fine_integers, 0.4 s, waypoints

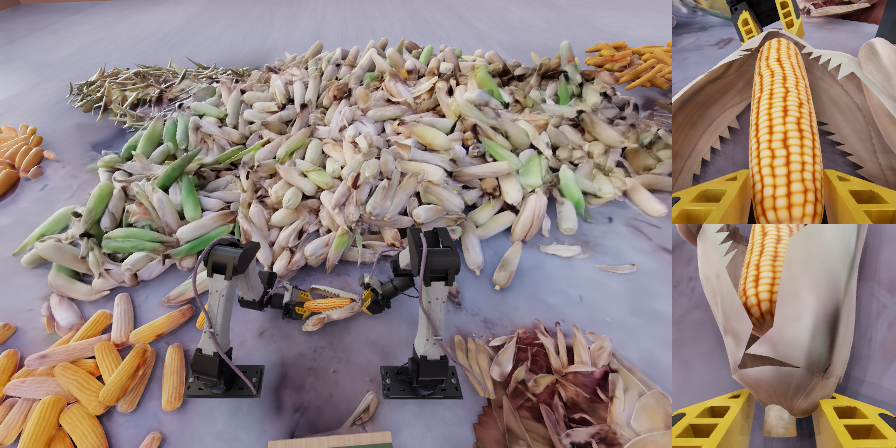R 248 -139 30, -23 77 -60, 92 -3 -39, 31. L 249 61 20, -7 -97 -22, -100 6 3, 37. Camera -126 -64 943, 63 3 -77, 1 -100 -3
24837,-13854,3005,-17510,-14068,-4279,3127,24864,6129,1975,13318,-13813,10268,3742

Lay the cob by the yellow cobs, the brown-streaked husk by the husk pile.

24837,-13854,3005,-17667,-14087,-4181,0,25054,7331,1575,13621,-13949,10348,0
